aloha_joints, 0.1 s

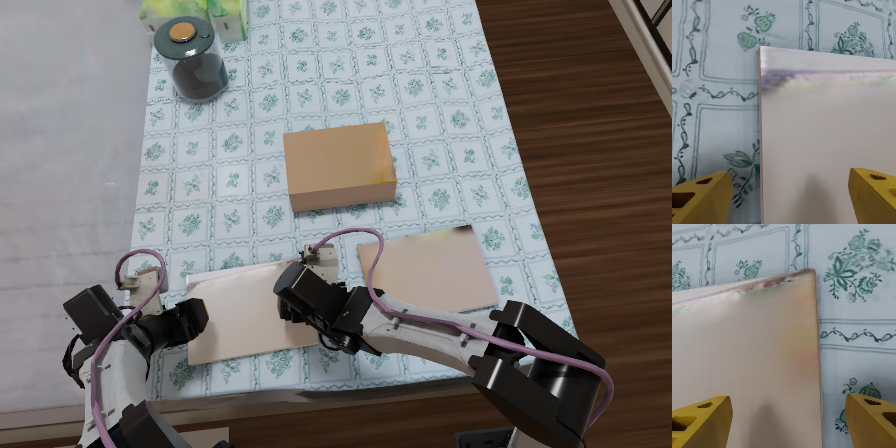R joints 54 105 62 -12 13 51, 291 101 52, 50 30 -81, 6 -95 -32, 59. L joints 35 82 39 -25 30 20, 278 323 53, 54 -23 -81, 6 -95 31, 59. Camera 15 55 874, 45 -2 -89, -10 -99 -2
[0.605, 1.435, 0.677, -0.444, 0.527, 0.352, 0.62, 0.936, 1.840, 1.075, -0.215, 0.232, 0.897, 0.62]

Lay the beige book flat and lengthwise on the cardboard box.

[0.599, 1.450, 0.659, -0.410, 0.534, 0.348, 0.61, 0.934, 1.856, 1.071, -0.193, 0.231, 0.896, 0.62]
